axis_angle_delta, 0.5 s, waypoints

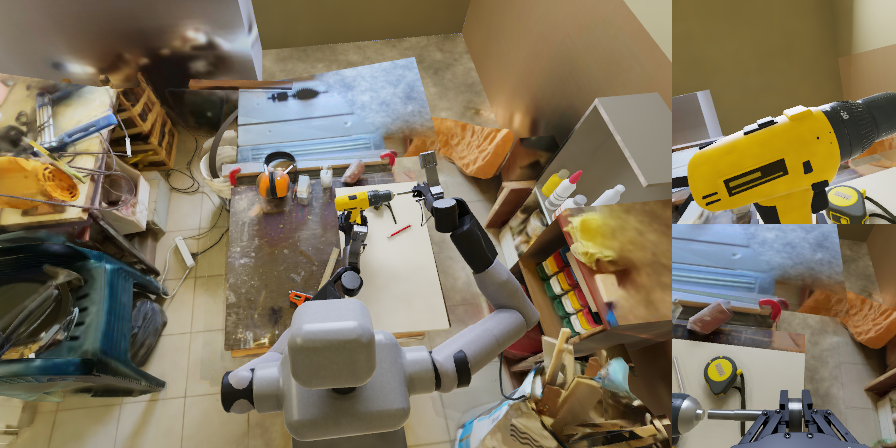R 573 -309 229, 78 -2 -62, 5 -99 9, 12. L 554 -86 118, 99 -14 -6, -15 -97 -17, 55. Camera -110 5 1260, 48 -2 -87, -9 -100 -3

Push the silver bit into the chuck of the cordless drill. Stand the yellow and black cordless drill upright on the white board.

right position: -0.1 1.0 0.0; rotation: 0.22 0.59 0.78 0.1; gripper: 0.0
left position: 0.0 0.0 0.0; rotation: 0.69 0.73 -0.04 0.7; gripper: 1.3
